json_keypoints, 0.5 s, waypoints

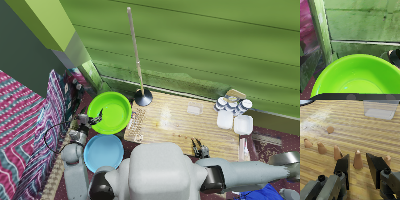R 201 -281 46, 87 19 -46, 21 -98 -1, 26. L 418 343 234, 93 -24 -28, -24 -97 2, 101. Camera 40 12 1210, 38 -1 -93, -7 -100 -2
{"right": {"points": [96.9, -304.4, 101.2, 195.9, -258.5, 46.2, 205.7, -303.8, 45.6]}, "left": {"points": [305.9, 371.3, 267.2, 402.8, 283.8, 235.0, 432.2, 401.6, 232.3]}}

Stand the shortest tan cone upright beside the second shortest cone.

{"right": {"points": [215.3, -317.6, 171.2, 266.7, -231.8, 100.9, 294.0, -268.6, 91.5]}}
